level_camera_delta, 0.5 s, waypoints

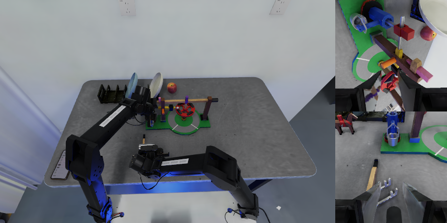R -78 774 393, -8 50 86, 100 2 8, 35. L -50 658 543, 39 76 52, -1 -56 83, 26. Camera 832, 1 78 63, 100 -1 0

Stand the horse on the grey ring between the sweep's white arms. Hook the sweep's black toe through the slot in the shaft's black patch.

R454518480499504497501 L458515494514513531501
